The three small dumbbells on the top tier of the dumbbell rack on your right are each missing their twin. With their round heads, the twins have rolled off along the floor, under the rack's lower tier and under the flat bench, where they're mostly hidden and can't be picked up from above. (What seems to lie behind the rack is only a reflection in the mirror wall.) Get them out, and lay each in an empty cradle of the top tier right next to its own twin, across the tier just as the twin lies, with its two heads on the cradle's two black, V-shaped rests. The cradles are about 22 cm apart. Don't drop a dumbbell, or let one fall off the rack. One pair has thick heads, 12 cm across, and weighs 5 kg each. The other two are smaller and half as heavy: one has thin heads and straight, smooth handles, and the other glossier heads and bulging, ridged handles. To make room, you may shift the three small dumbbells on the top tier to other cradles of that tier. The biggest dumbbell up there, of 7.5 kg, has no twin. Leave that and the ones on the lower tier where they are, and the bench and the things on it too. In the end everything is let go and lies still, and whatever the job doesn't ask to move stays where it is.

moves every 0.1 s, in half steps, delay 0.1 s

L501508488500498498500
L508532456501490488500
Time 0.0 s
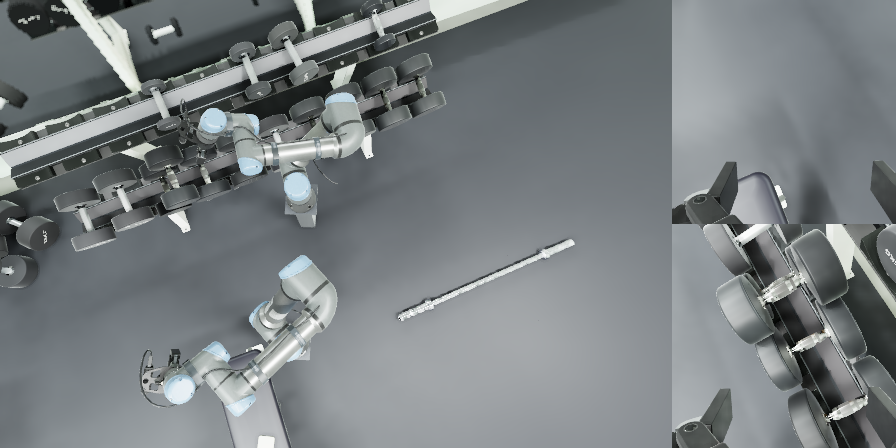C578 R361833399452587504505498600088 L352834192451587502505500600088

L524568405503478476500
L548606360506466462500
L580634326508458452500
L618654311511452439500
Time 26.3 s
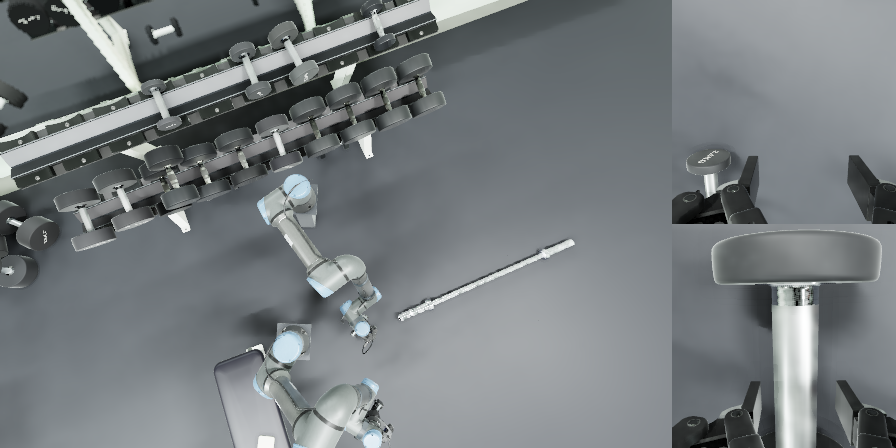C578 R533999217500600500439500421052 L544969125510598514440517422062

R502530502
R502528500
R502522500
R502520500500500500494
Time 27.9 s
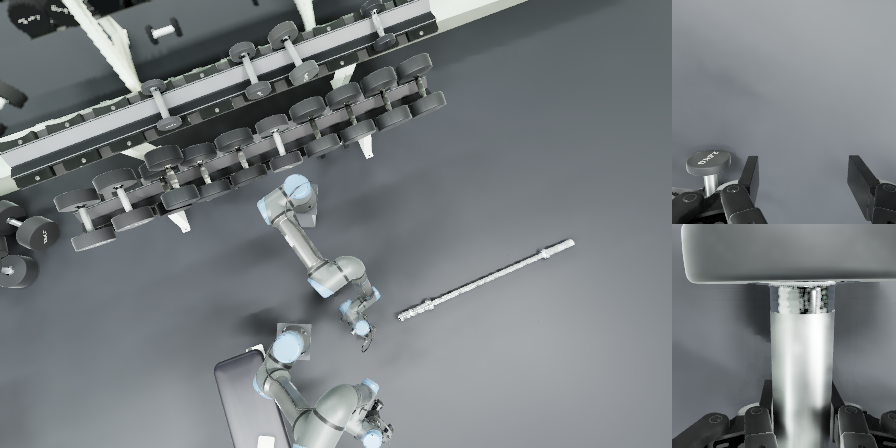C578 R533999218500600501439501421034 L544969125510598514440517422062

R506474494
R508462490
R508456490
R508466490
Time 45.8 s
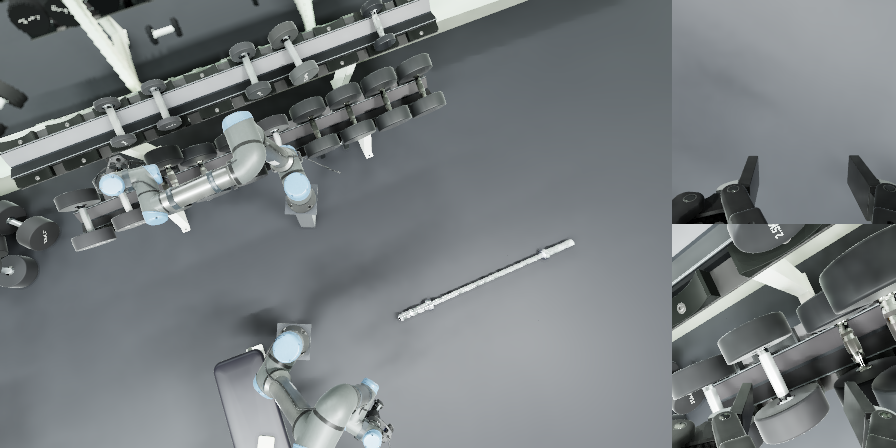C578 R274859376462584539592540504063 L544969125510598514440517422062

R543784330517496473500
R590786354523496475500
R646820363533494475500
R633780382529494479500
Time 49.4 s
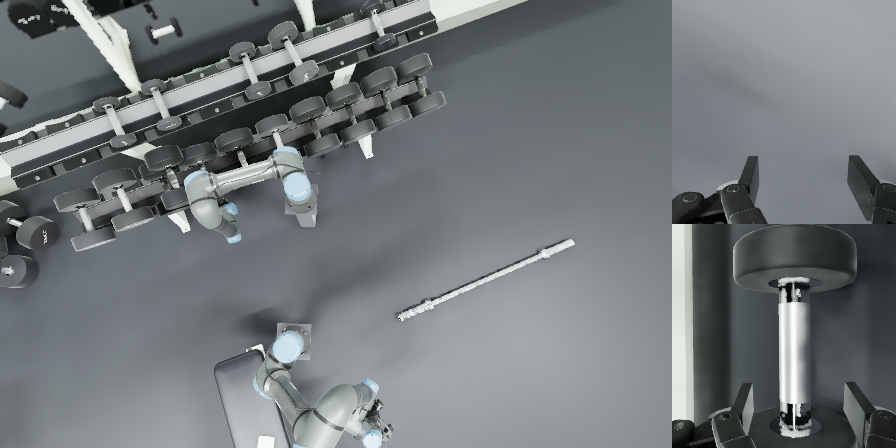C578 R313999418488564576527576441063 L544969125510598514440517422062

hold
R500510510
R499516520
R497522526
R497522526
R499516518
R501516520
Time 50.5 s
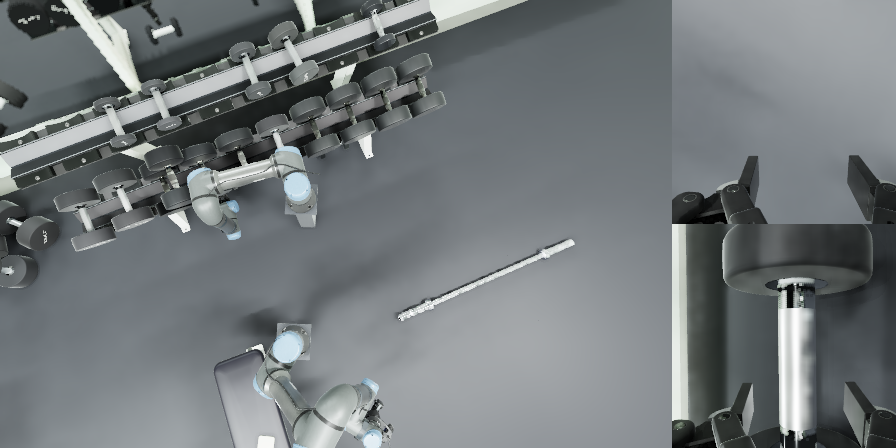C578 R312999427488564576527575440063 L544969125510598514440517422062

R499514518500502500490
R499516518500502500490
R499520520500502498490
R499518518
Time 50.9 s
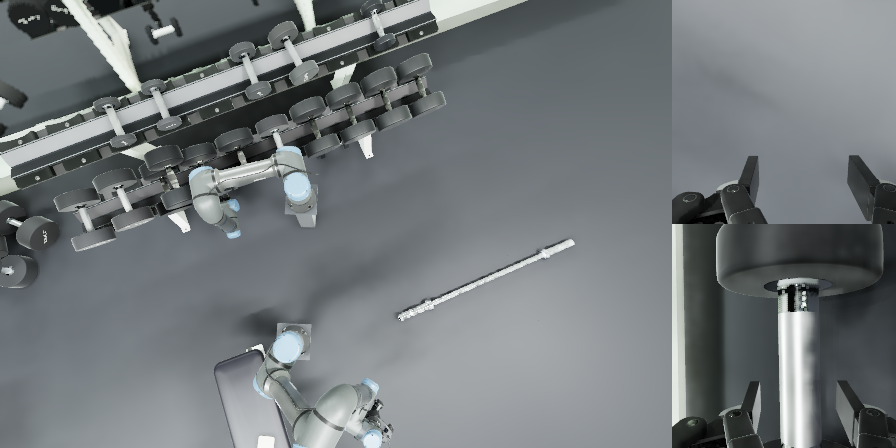C578 R311999430489564576527575440053 L544969125510598514440517422062

R499514516
R501514516
R499514514
R499512514
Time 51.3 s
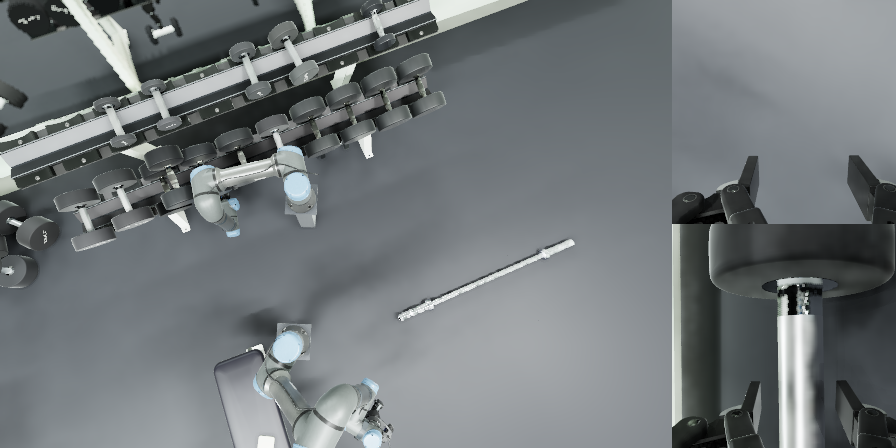C578 R311999433489564576527575440053 L544969125510598514440517422062

R499512512
R500510510
R500510508
R500508508
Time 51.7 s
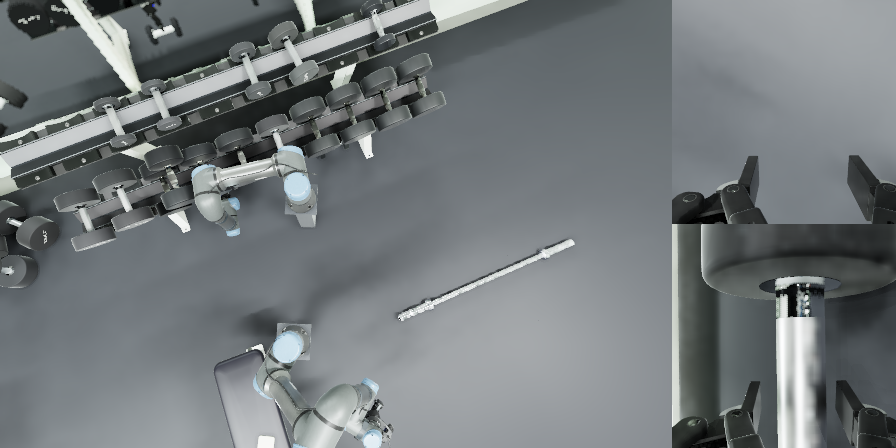C578 R311999434489564576527575440053 L544969125510598514440517422062

R500508508
R500506508
R500504506
R500504506502498500492
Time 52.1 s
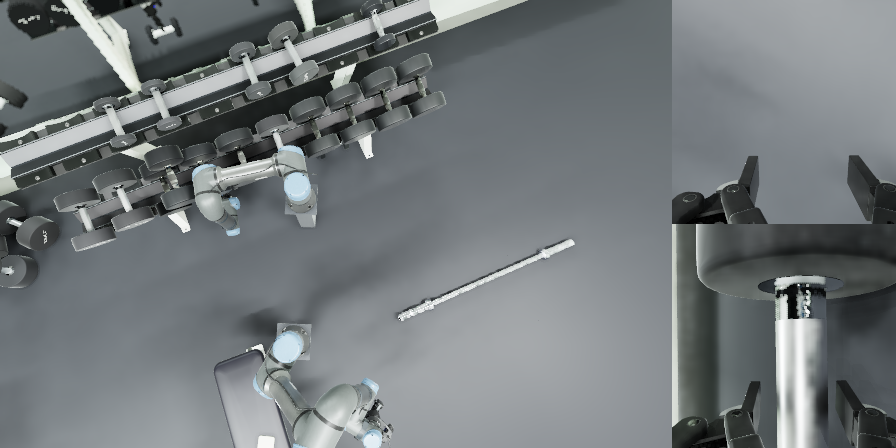C578 R311999436489564576527575440053 L544969125510598514440517422062

R500506504502498500492
R500506506500500500492
R500506504
R500506504
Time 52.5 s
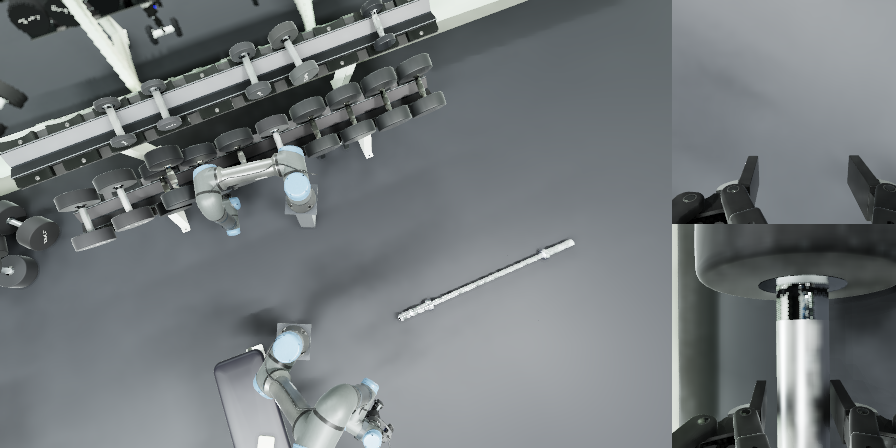C578 R311999437489564576527575440045 L544969125510598514440517422062

R498506504
R502506504
R502506506
R500506504
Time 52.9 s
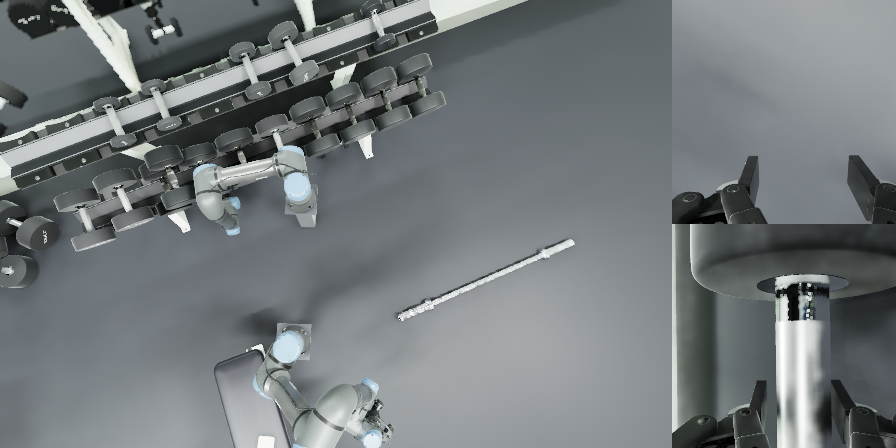C578 R310999437489564576527575440045 L544969125510598514440517422062

R500506506
R500506504
R502504502500500500495
R502502500500500500495
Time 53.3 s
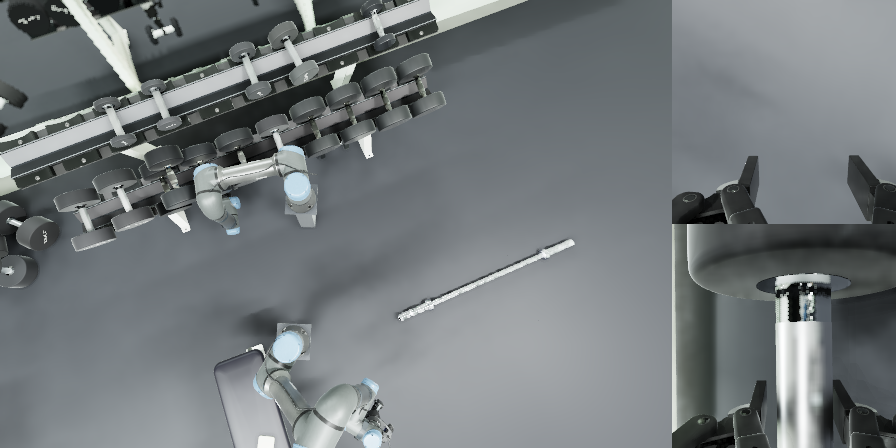C578 R310999438489564576527575440044 L544969125510598514440517422062

R502500500500500500490
R502500500500500500495
R500500500500500500489
R500496502502500500494
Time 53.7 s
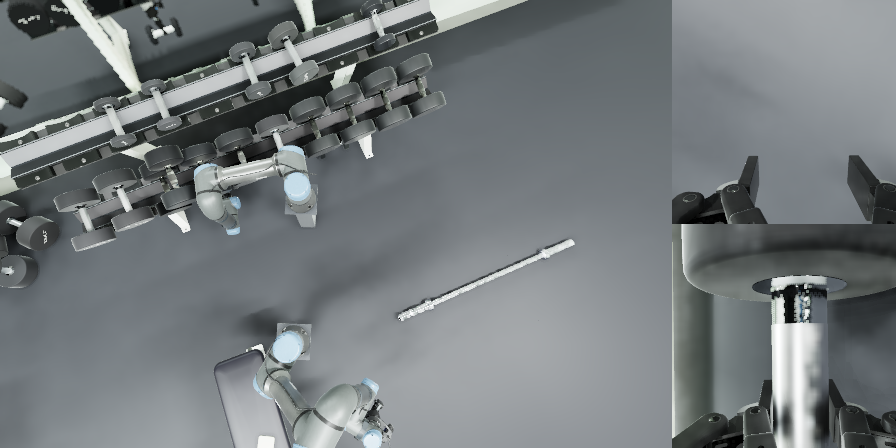C578 R311999437489565575527575440035 L544969125510598514440517422062

R500496502502500500466
R500500500500500500467
R500500500500500500467
R498500500500500500467
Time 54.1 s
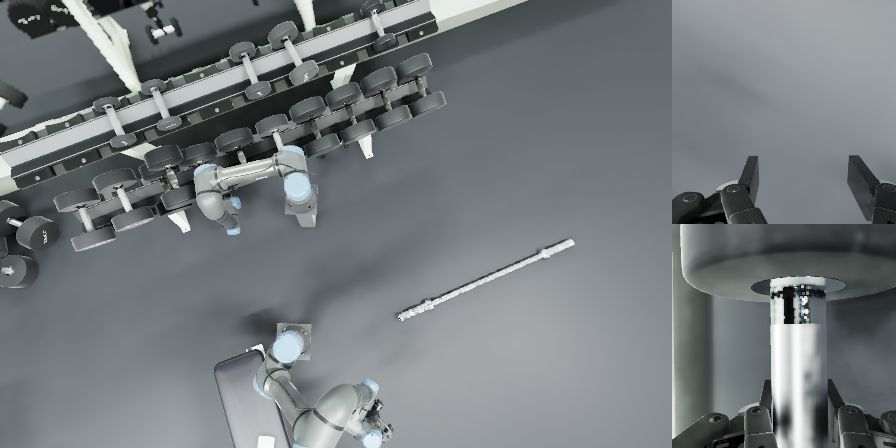C578 R311999437489565575527575440034 L544969125510598514440517422062

R498498498
R500498498
R502496498
R500496498
R496496500
R492496502
R494506502
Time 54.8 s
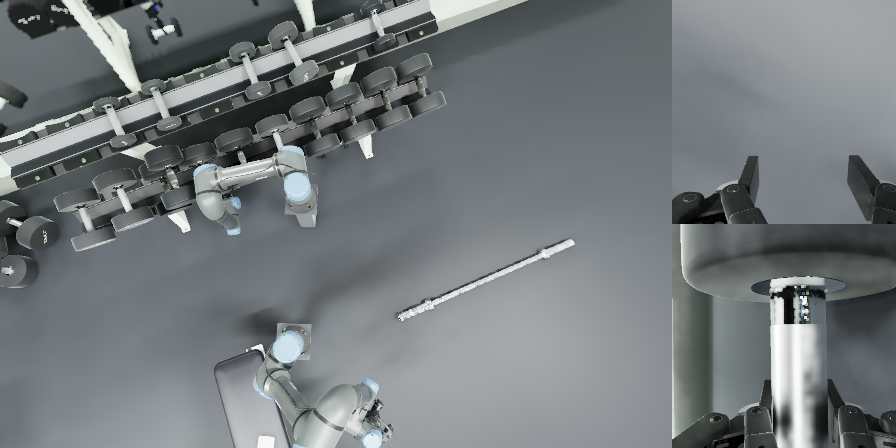C578 R311999437489565575528575440034 L544969125510598514440517422062

R494506502
R496506500500500502529
R500500500500500500529
R500500500500500500529
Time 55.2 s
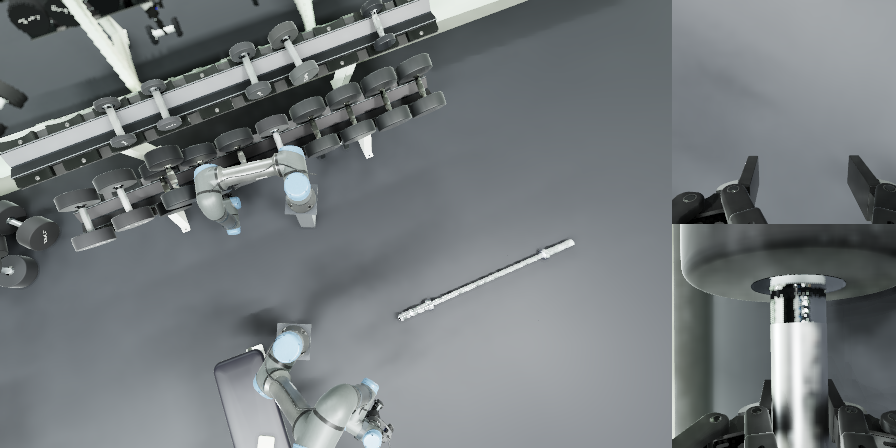C578 R312999438490564576528575440041 L544969125510598514440517422062

R492502498500500500521
R496504498500500500508
R502504500
hold
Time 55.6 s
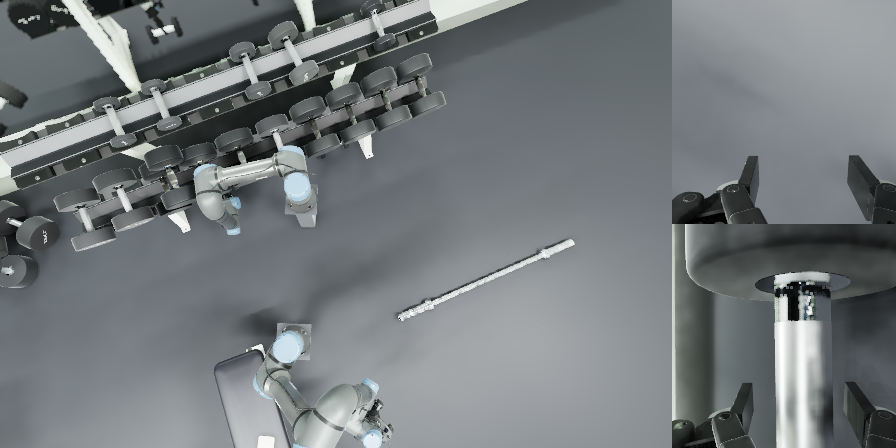C578 R311999437489564576527575440063 L544969125510598514440517422062

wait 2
R502502500500500500490
R504502500500500500490
R504502500500500500490
R504502500500500500491
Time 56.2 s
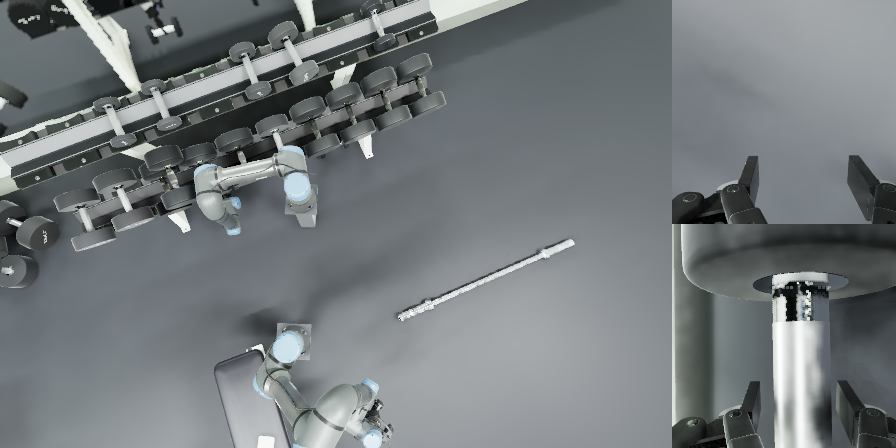C578 R311999437489564576527575440053 L544969125510598514440517422062

R502502500500500500492
R502500500500500500487
R502500500500500500495
R502500500500500500490
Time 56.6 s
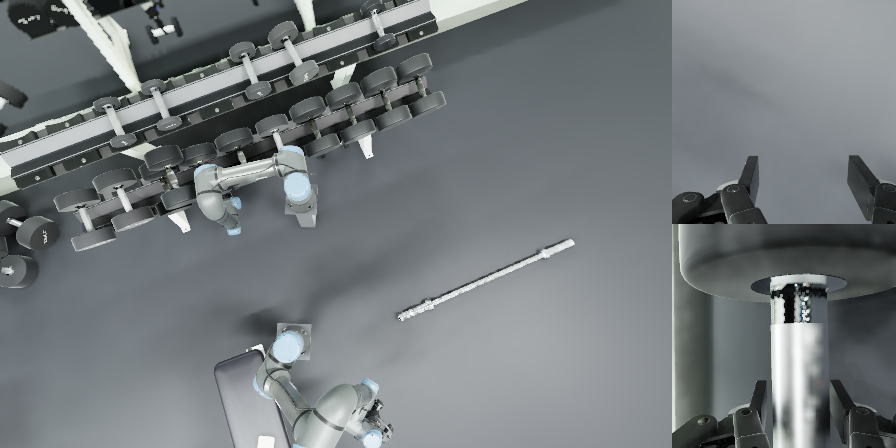C578 R312999437489564576527575440040 L544969125510598514440517422062

R500500500500500500495
R502500500500500500489
R502500500500500500494
R502500500500500500466
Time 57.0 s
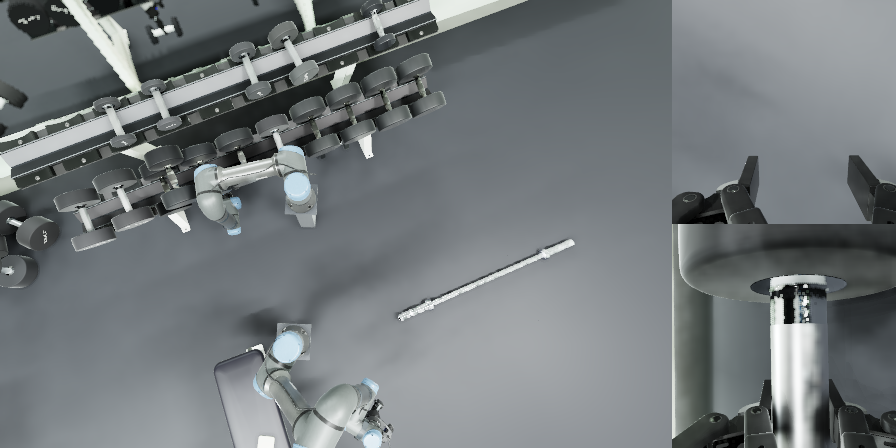C578 R312999437489564576527575440034 L544969125510598514440517422062

R500498500500500500467
R500498500500500500467
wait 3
R498496498
R496492498
R492490500
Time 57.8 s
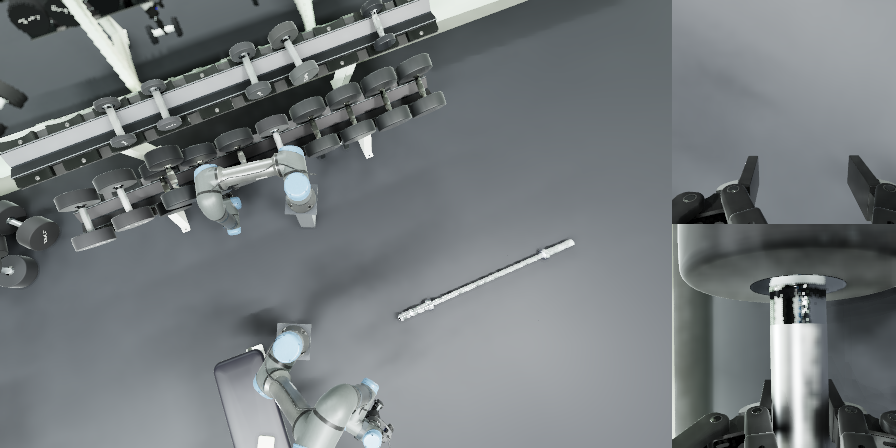C578 R312999437489564576527575440034 L544969125510598514440517422062

R488486501502500502490
R484482501
R500500500
R500500500500500500490
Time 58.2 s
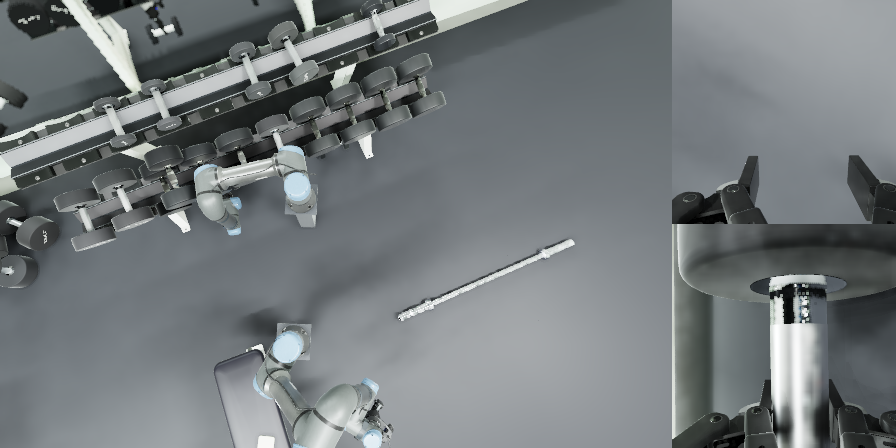C578 R312999437490564576528575440034 L544969125510598514440517422062

R504508502
R506506500
R506504500
R512496495
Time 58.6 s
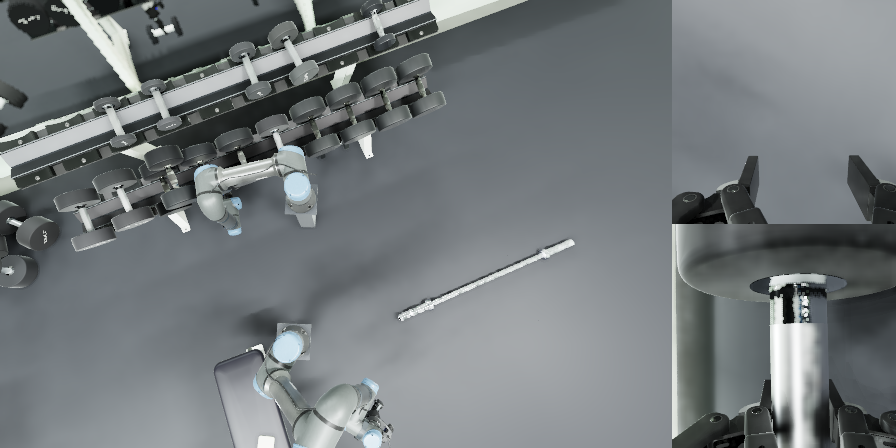C578 R312999437489564576527576441034 L544969125510598514440517422062

R508494498
R508492496
R498494500
R504480500
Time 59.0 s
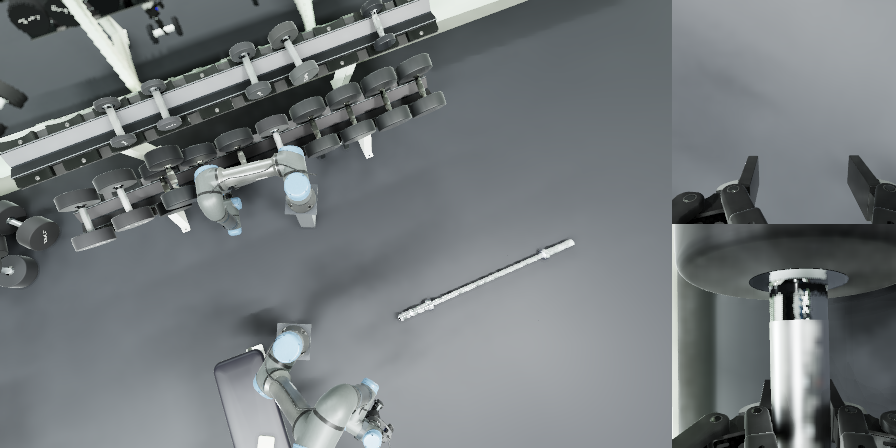C578 R312999438489563577527576441034 L544969125510598514440517422062

R500480500
R500478496
R496480500
R490470490
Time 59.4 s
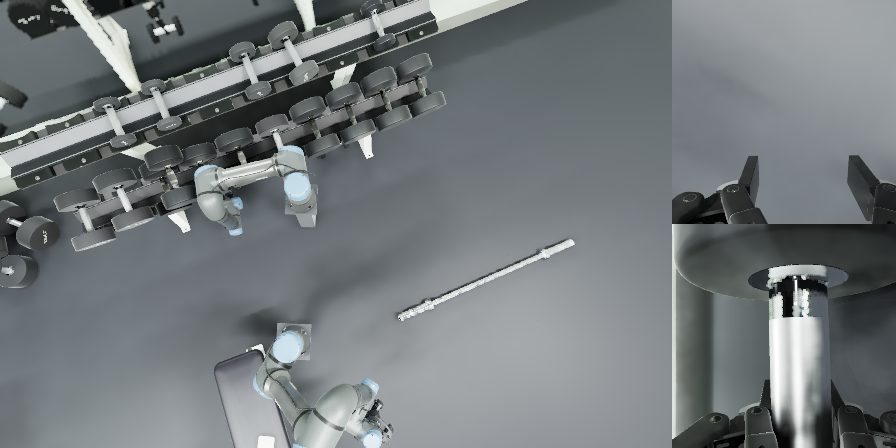C578 R313999438489563577528577442034 L544969125510598514440517422062

R489468488496502500529
R489468486496502500529
R500500500500500500529
R500500500500500500521
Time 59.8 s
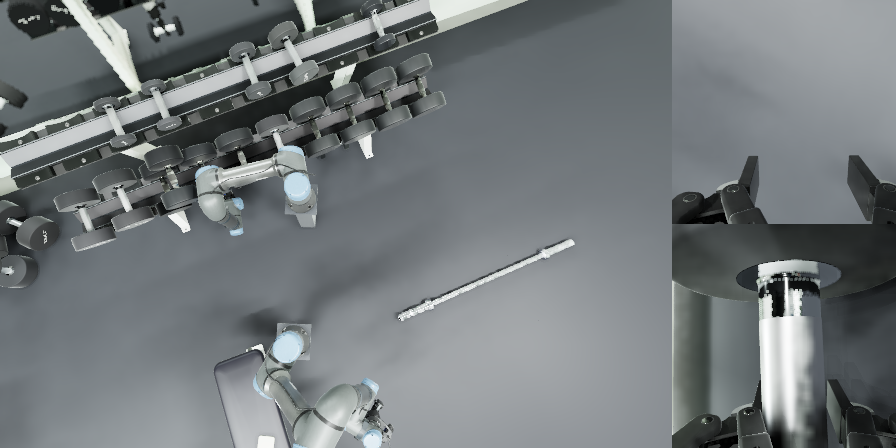C578 R314999439489562577528577442054 L544969125510598514440517422062

R498500498500500500508
R502510500
hold
hold
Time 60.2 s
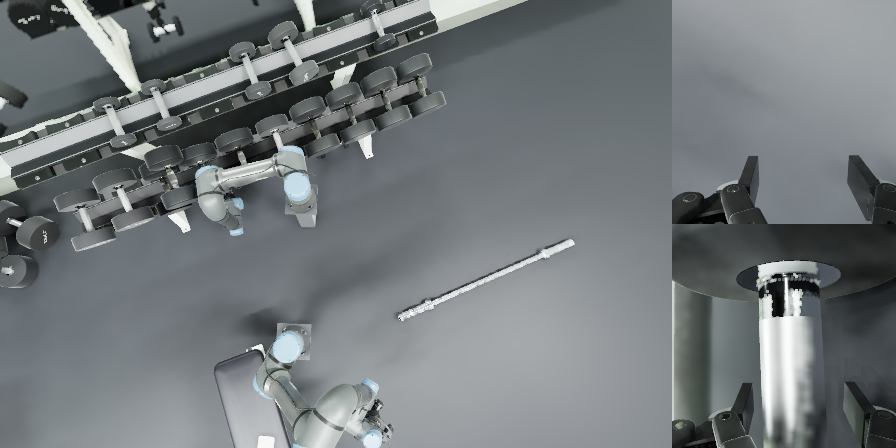C578 R314999438489562577528577442062 L544969125510598514440517422062

R500496494488492497484
R501492486478484493484
R499492488480486493485
R501494486492494496500
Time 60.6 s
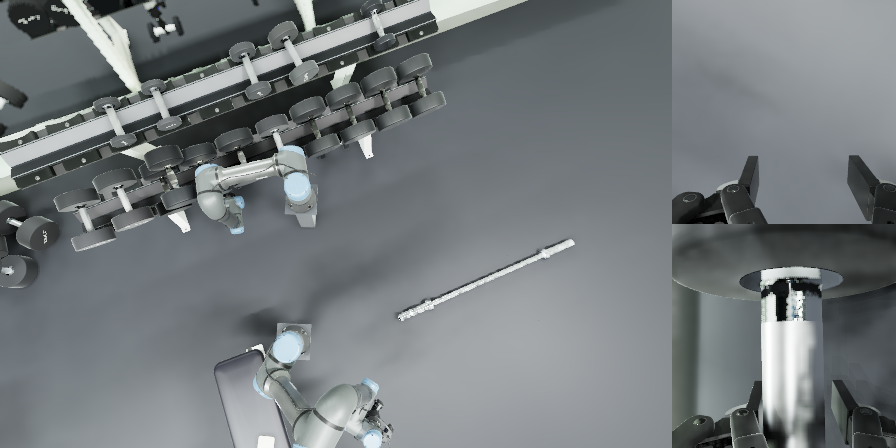C578 R314999437486570570535570437046 L544969125510598514440517422062

R503496486
R507494480
R507496480498500500500
R507496478
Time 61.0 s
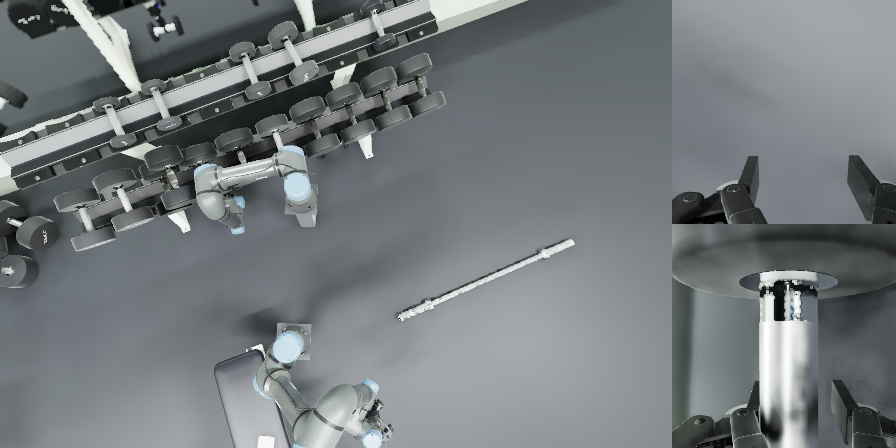C578 R316999434486570570535570437047 L544969125510598514440517422062

R507496478
R509496478
R509496480496500500500
R507498484
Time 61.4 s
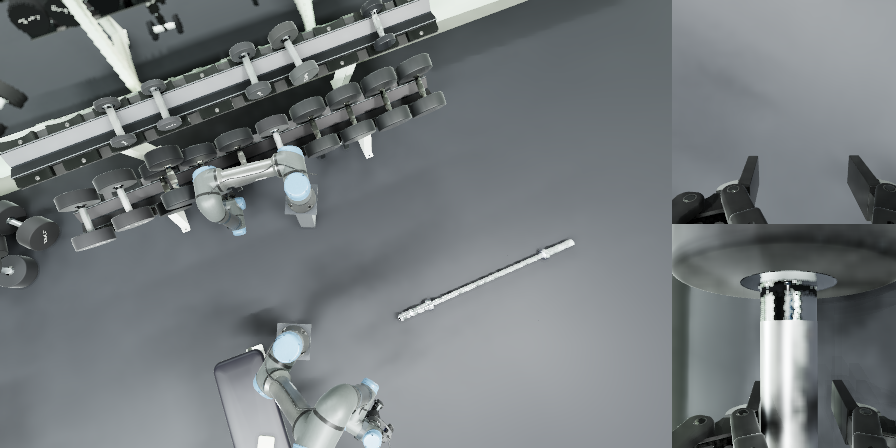C578 R317999430486571569535569437047 L544969125510598514440517422062

R507498484
R505494482
R507494478
R507494478498500498500
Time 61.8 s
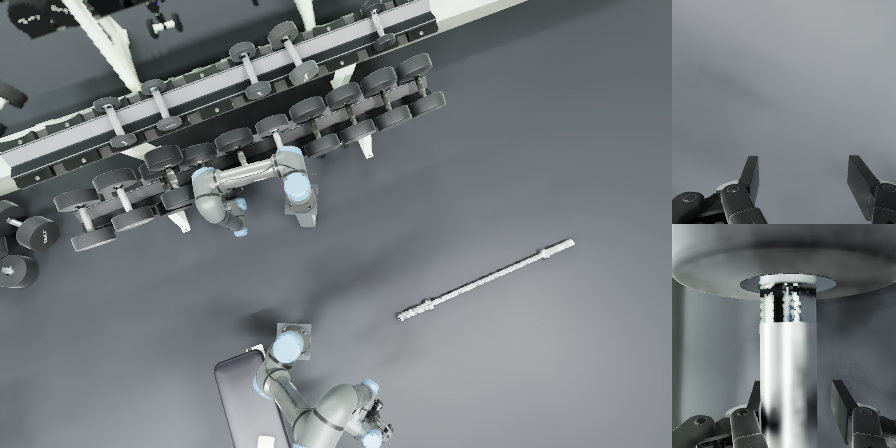C578 R319999427486571569535568436047 L544969125510598514440517422062

R507494480
R507492480
R509494480498500500500
R509494480
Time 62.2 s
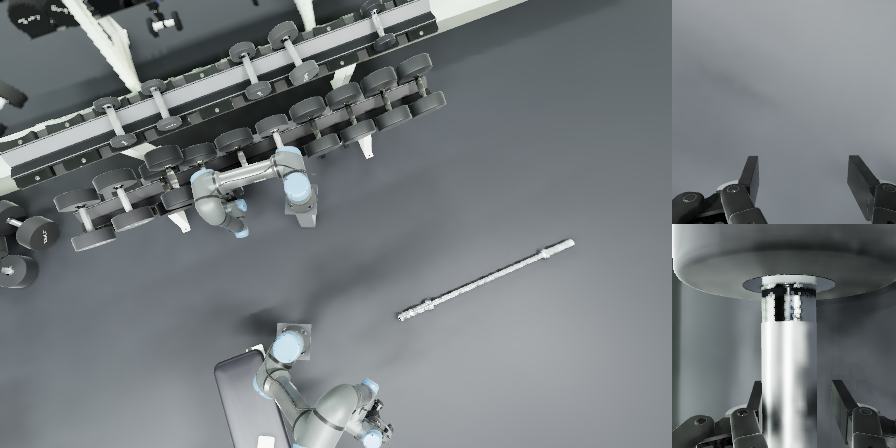C578 R321999424487572568536567435047 L544969125510598514440517422062

R507494482496500498500
R505494482
R505494480
R507494478
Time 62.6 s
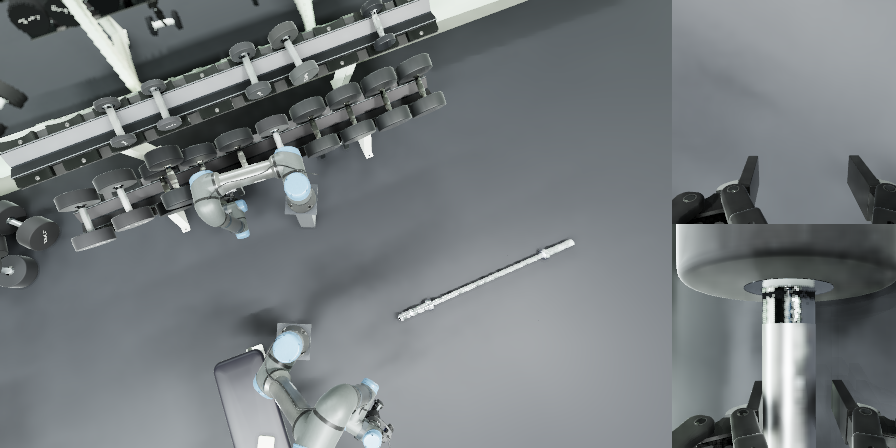C578 R323999421488573567536566434047 L544969125510598514440517422062

R507494478
R509492480498500500500
R509494480
R509494480496500498500
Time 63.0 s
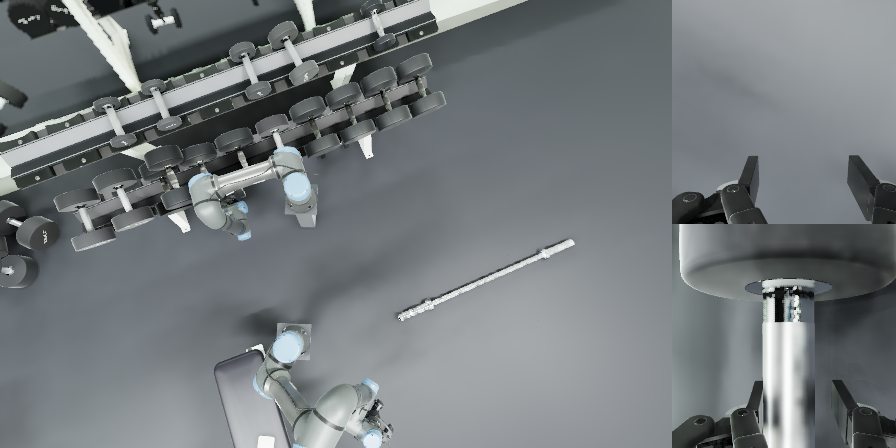C578 R325999417488574567537566434047 L544969125510598514440517422062

R507494480
R507492480
R502500490492500496500
R494506502486500495500
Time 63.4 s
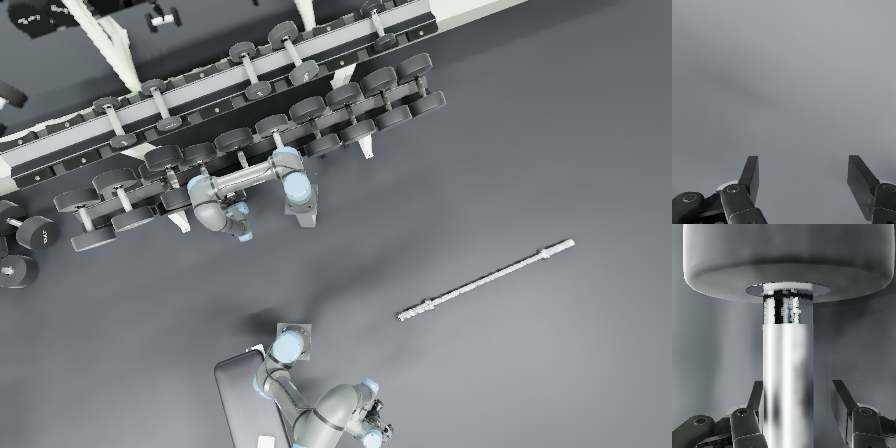C578 R326999414489575565537564433047 L544969125510598514440517422062

R489510513484500493500
R490512508486500493500
R492516504486500493500
R496518500486500495500
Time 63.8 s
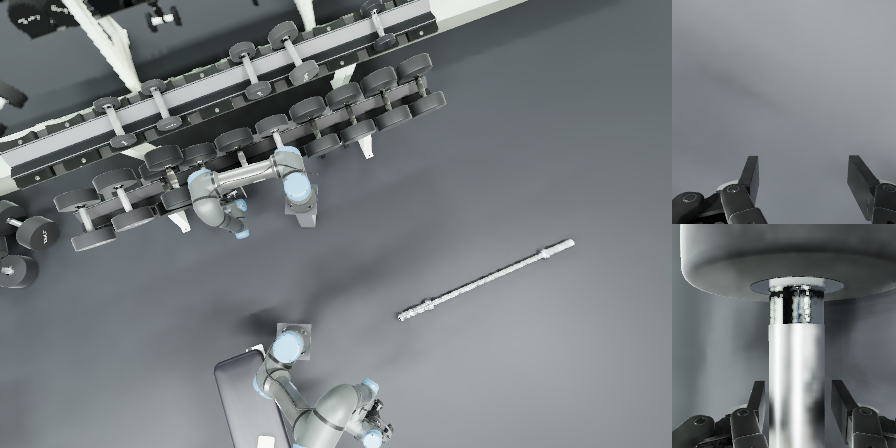C578 R326999416493582558541555427047 L544969125510598514440517422062

R494512498492500496500
R502504492
R507500486
R511498481498500500500
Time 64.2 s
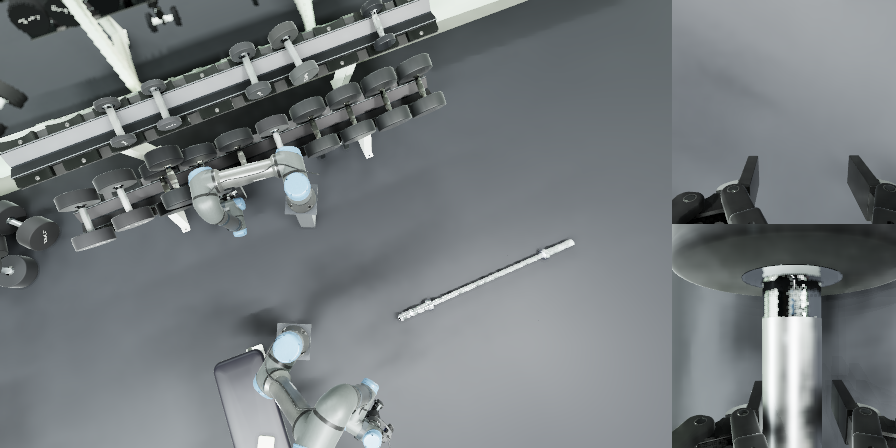C578 R325999415494583555541552425047 L544969125510598514440517422062

R511498479
R511498477
R511498477
R511496479498500498500
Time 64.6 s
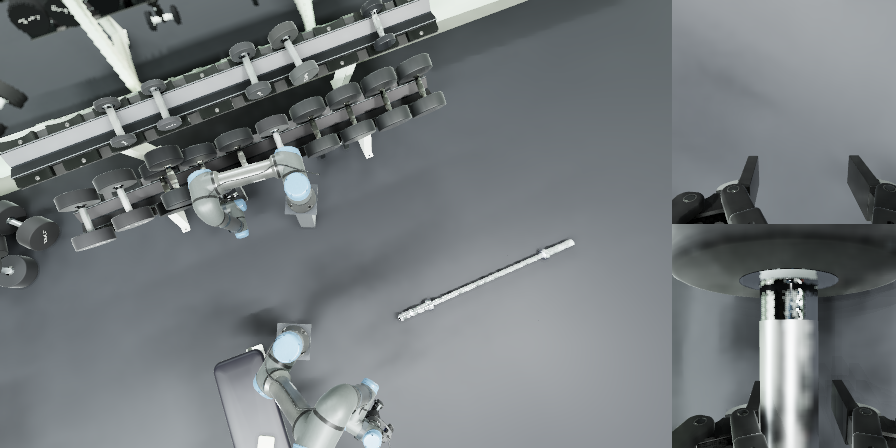C578 R327999412494584554541551425047 L544969125510598514440517422062

R511496477
R509496482
R505494484
R507494482
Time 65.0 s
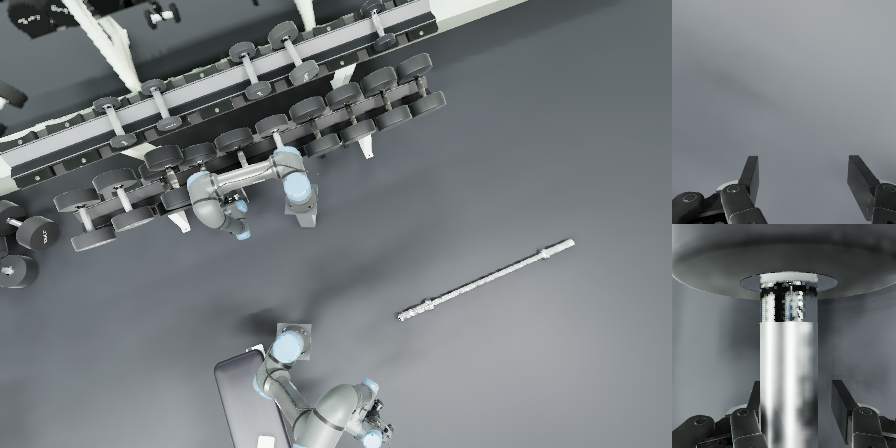C578 R329999409495584554542550425047 L544969125510598514440517422062

R509492478498500500500
R509494478
R507492480496500500500
R507494478
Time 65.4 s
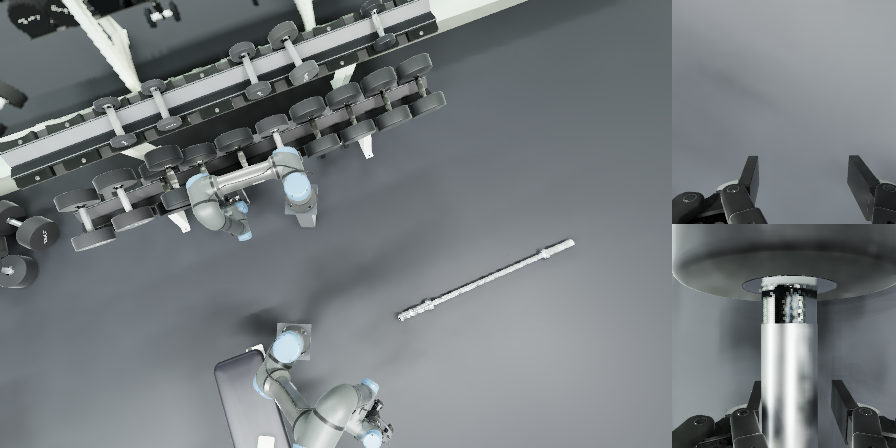C578 R331999405495585553542550424047 L544969125510598514440517422062

R507494478
R507494480
R507492480498502498500
R509492480
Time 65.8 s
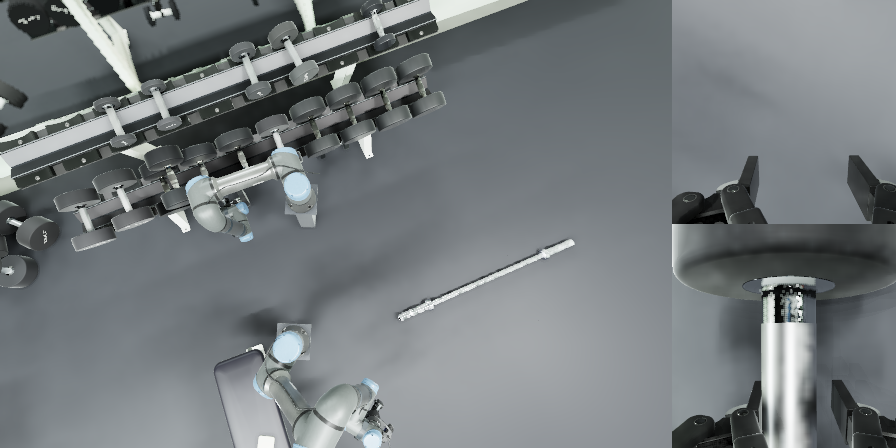C578 R333999402495585552542549424047 L544969125510598514440517422062

R507494480
R509494480
R507494478
R509494476496500500500
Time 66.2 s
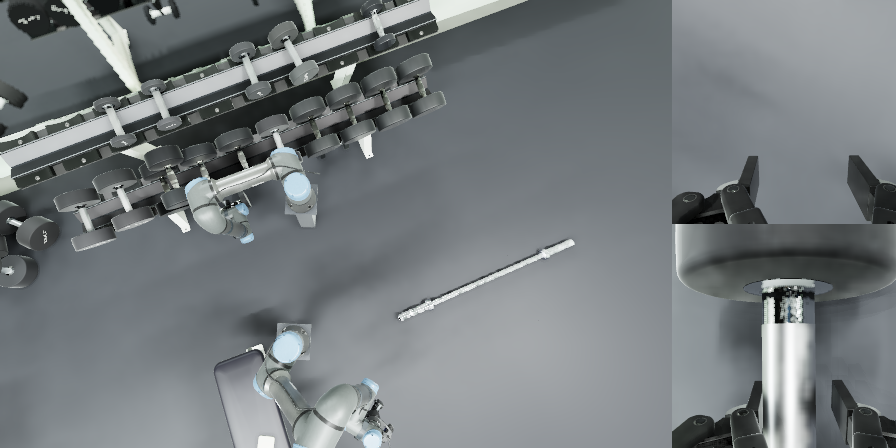C578 R335999399496585552542548423047 L544969125510598514440517422062

R509494480
R505494484
R505494482
R507494482498500498500
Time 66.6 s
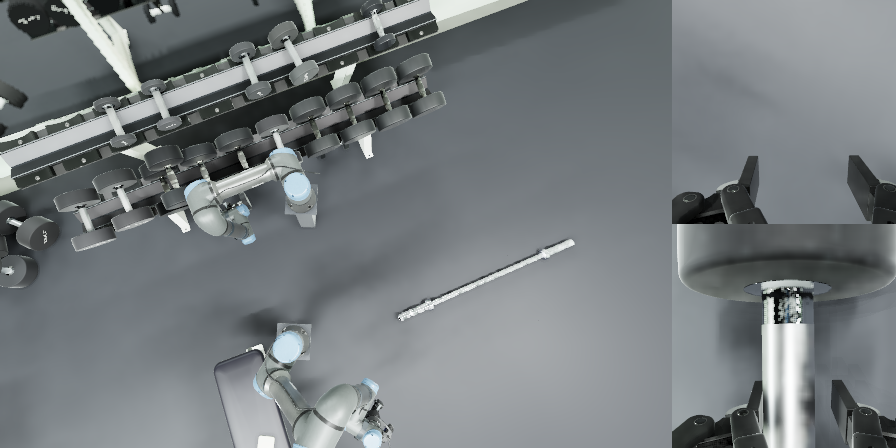C578 R336999396496586551542547423047 L544969125510598514440517422062

R509494480
R507494482
R507496482
R505496484
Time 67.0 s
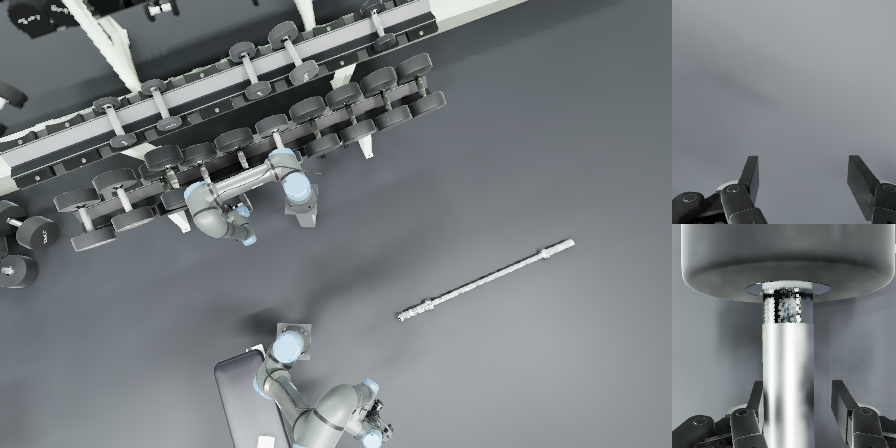C578 R338999392497586550542547422047 L544969125510598514440517422062

R505496486
R503494488498500500500
R505496488
R504496490
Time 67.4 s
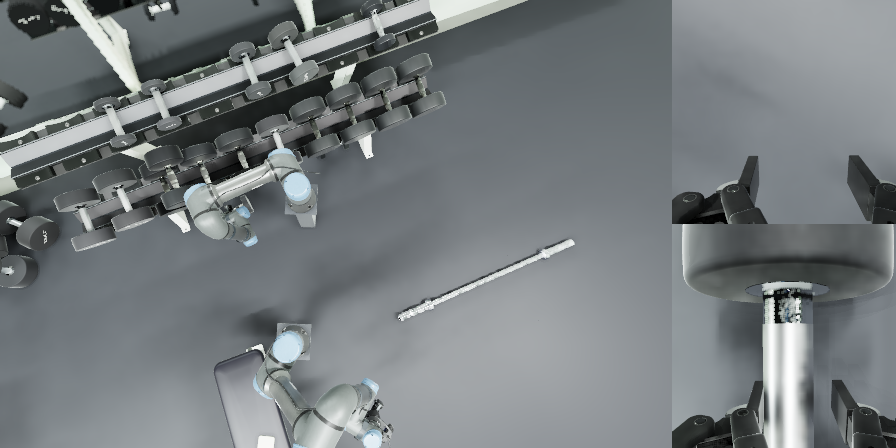C578 R339999391497587550543546422047 L544969125510598514440517422062

R500500494494500496500
R498502500490500494500
R494504502488500493500
R494502502490500496500
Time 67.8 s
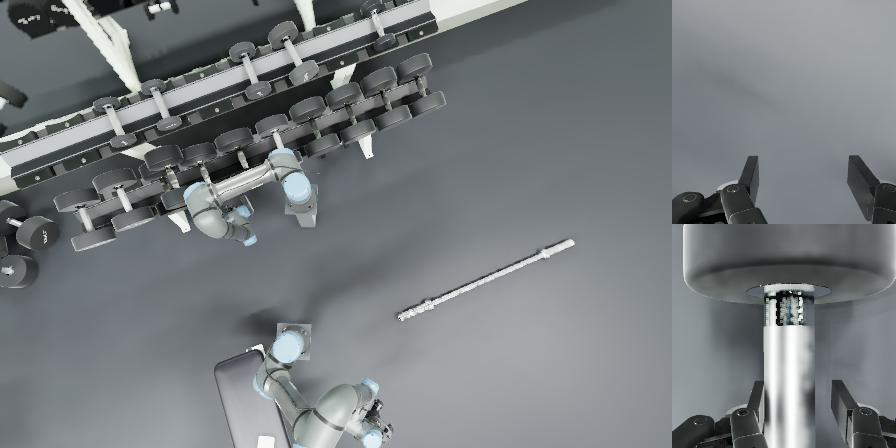C578 R340999391500589546544541420047 L544969125510598514440517422062

R492500500490500496500
R494500502490500496500
R496500502492500496500
R496502500494500496500
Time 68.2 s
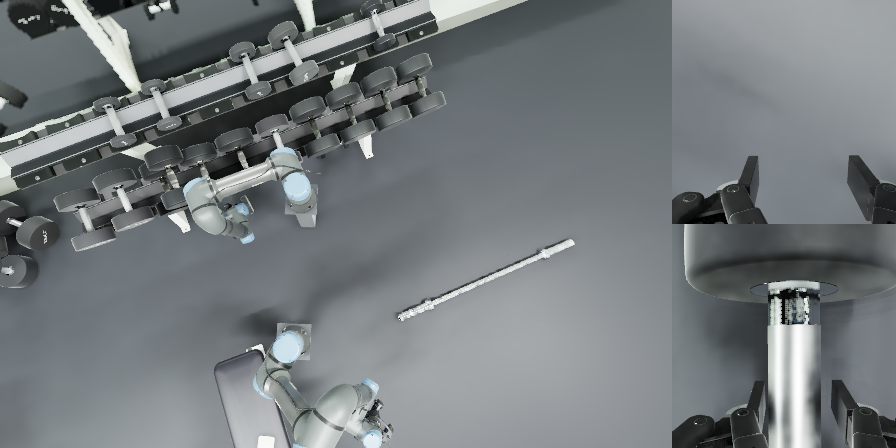C578 R339999391502591541545535418047 L544969125510598514440517422062

R496502498494500498500
R494502498492500496500
R494502498492500496500
R496502498492500496500
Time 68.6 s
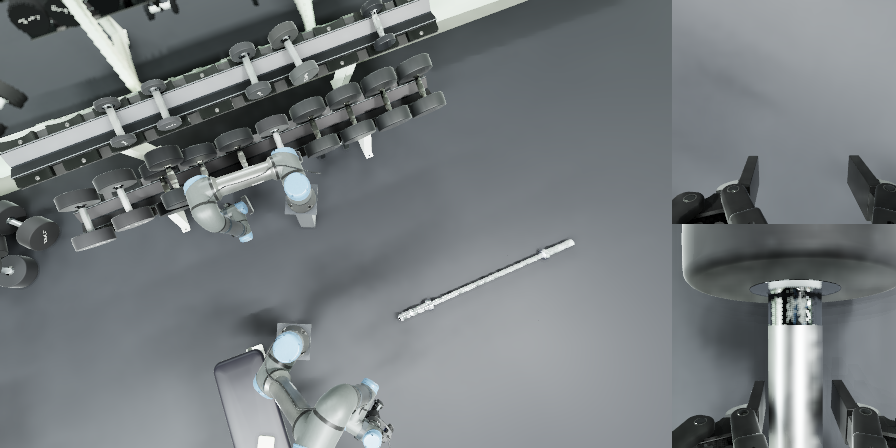C578 R339999391505593537546531417047 L544969125510598514440517422062

R496502498492500496500
R496502500490500496500
R494502500492500496500
R494500498
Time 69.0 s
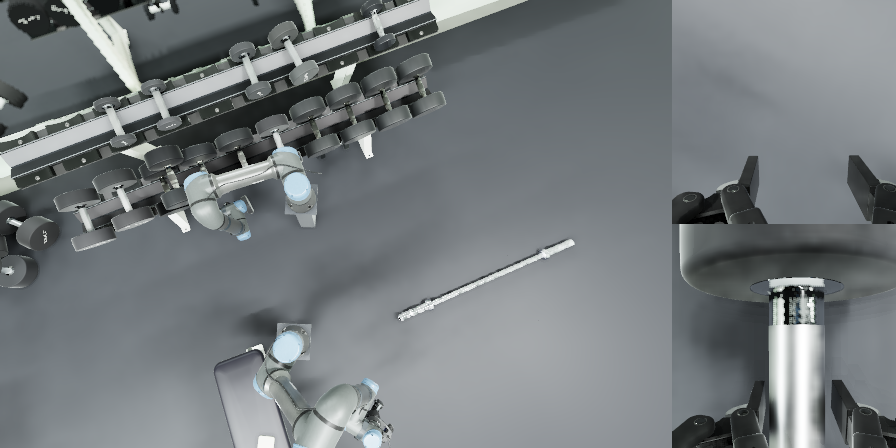C578 R339999392507595532547525415047 L544969125510598514440517422062

R494498498
R496498498
R496498498
R496498498
R498498498
R498498498
R498498498
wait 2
R498498500498500500493
R498498502498500500493
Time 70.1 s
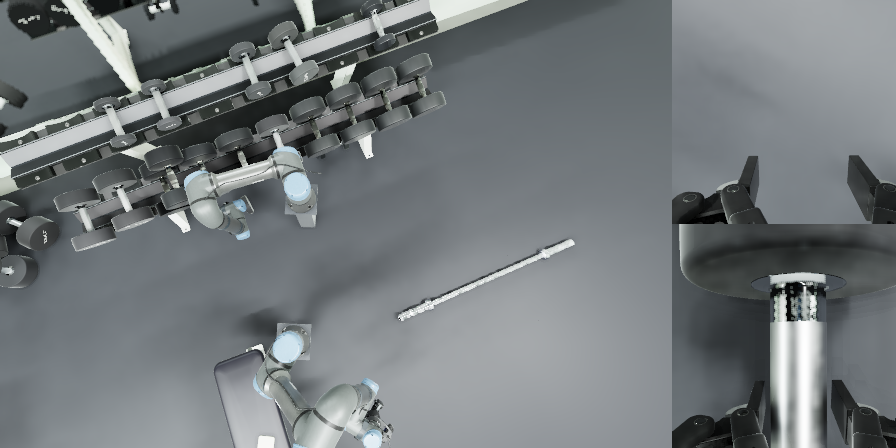C578 R339999391507595531547524415047 L544969125510598514440517422062

R498498502500500500488
R498500502500500500494
R500500500500500500495
hold
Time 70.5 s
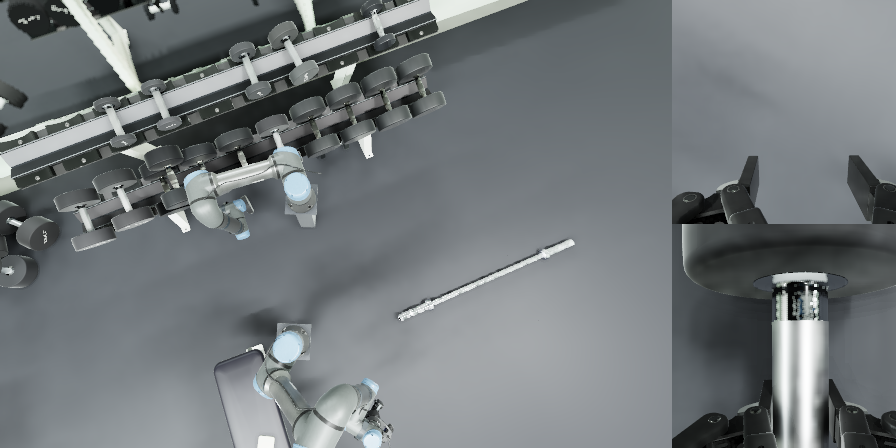C578 R338999391507595531547524415034 L544969125510598514440517422062

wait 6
R500500500502500500494
R500500500502500500494
R500500502500500500494
R500500500
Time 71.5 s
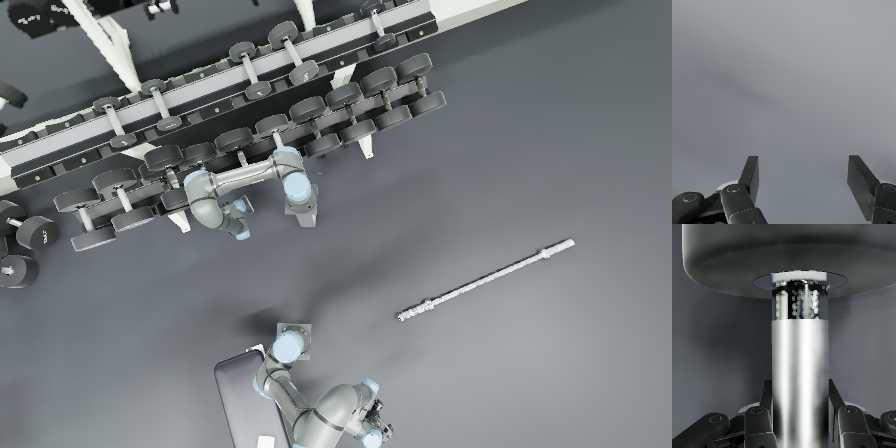C578 R338999391507595531547524415034 L544969125510598514440517422062

hold
R500496500
R496496500
R496496500
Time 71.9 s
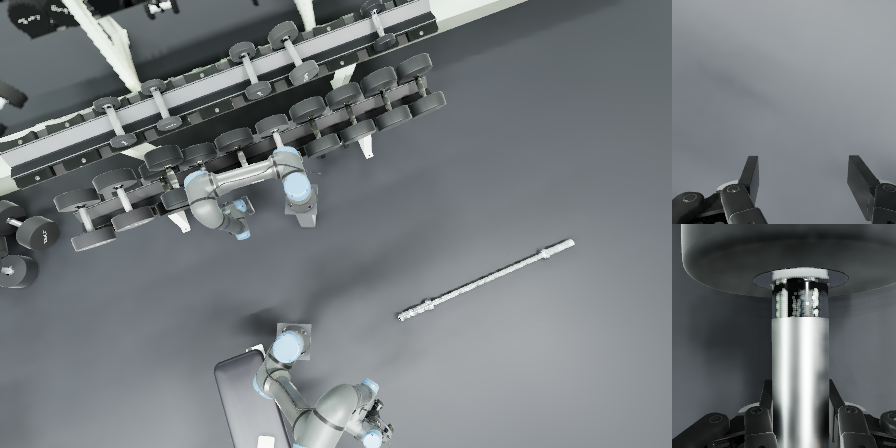C578 R339999391508595531547524415034 L544969125510598514440517422062

R494492502
R490492500
R490480500
R486478501
